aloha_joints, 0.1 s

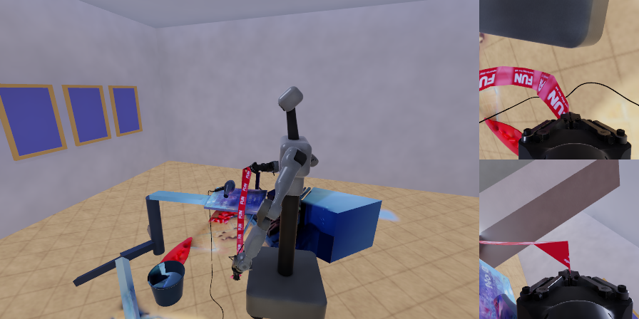R joints 71 -57 -149 137 -35 22 -1, 336 -53 203, 72 68 13, 28 -47 84, 3. L joints 31 -50 69 -31 73 -14 -31, 354 366 -423, 24 -43 -87, -12 88 -47, 2. Camera 142 1532 783, 14 -94 -30, -99 -15 0
[0.538, -0.867, 1.201, -0.545, 1.278, -0.245, -0.547, 0.02, 1.245, -0.992, -2.598, 2.397, -0.614, 0.384, -0.014, 0.03]

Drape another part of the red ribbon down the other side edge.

[0.526, -0.918, 1.229, -0.534, 1.289, -0.245, -0.520, 0.00, 1.245, -0.992, -2.598, 2.397, -0.614, 0.384, -0.014, 0.00]
